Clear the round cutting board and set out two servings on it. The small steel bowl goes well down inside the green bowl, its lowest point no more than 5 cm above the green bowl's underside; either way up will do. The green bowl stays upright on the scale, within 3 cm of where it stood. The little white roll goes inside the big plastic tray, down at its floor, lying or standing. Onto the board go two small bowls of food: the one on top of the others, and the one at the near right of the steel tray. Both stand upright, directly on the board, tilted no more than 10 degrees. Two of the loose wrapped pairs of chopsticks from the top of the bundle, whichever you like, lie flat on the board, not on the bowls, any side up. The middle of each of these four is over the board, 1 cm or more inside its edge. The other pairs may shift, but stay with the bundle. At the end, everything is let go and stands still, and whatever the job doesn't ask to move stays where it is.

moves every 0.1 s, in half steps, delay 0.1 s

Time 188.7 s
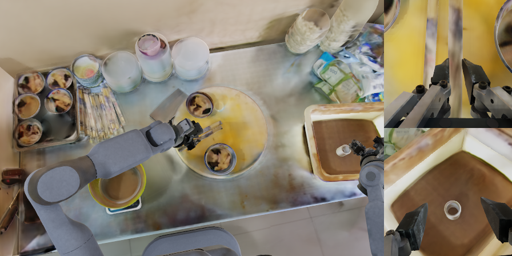C571 R657768323537575555584499445066e629712192 L504791340542588523548499413016e409681273

L525544511
L509534511
L503534506
L500522504e493526507
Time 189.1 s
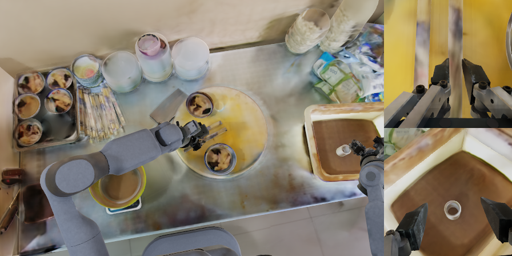C571 R657768323537575555584499445066e629712192 L509799341542588522547499412016e414686278

L500510502e489520505
L500502500498500498517
L500504500498500500517
L500504502500500500514
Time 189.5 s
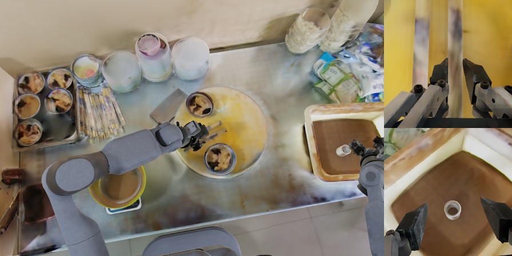C571 R657768323537575555584499445066e629712192 L509801341542588522547499412023e413689279

L502502502500500500505
L500502498
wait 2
L496476498
L492450495
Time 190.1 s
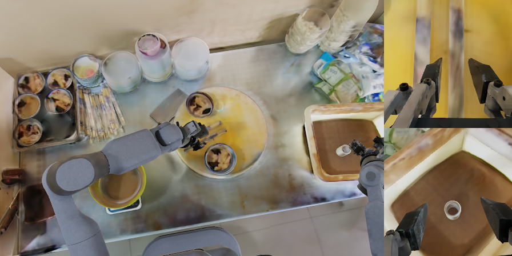C571 R657768323537575555584499445066e629712192 L508801341542588521547499412032e413689278

L484408496502500498508
L479384492502500498508
L475376489502500500527
L475380485502500500523e488412440
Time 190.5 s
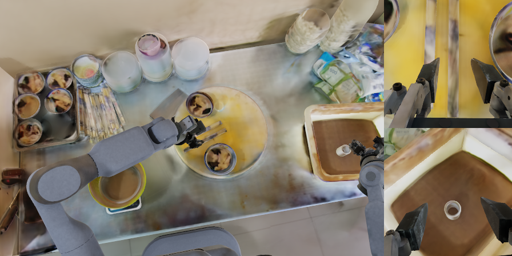C571 R657768323537575555584499445066e629712192 L505786340542588521547498412038e409681273

L481408490502500498524e501422448
L480436498502500500514
L486474499500500502508
L494490501e503486490
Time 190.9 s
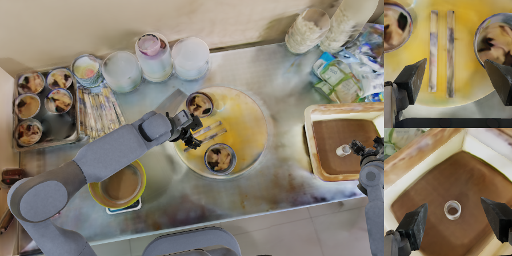C571 R657768323537575555584499445066e629712192 L501767338543588521547499412069e407667264

hold
hold
hold
hold
